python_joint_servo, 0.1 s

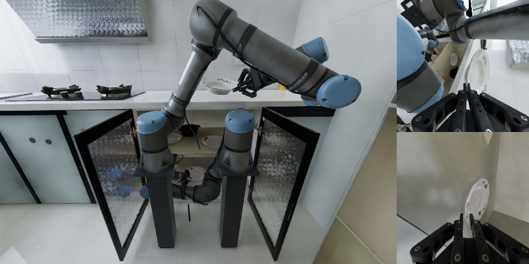R joints -17 -253 65 77 -46 -163, 407 69 -679, 61 -42 -67, 63 -24 73, 20. L joints -19 -59 88 122 64 -80, 135 -186 74, 67 62 -42, 28 31 91, 4. Camera -559 -12 146, 93 0 -38, 0 -100 -1
right.servo_j([-0.291, -4.413, 1.137, 1.352, -0.804, -2.837])
right.gripper.move(0.020)
left.servo_j([-0.337, -1.038, 1.539, 2.137, 1.115, -1.389])
left.gripper.move(0.004)

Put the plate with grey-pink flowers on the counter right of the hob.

left.servo_j([-0.130, -1.053, 1.504, 2.123, 1.123, -1.339])
left.gripper.move(0.000)
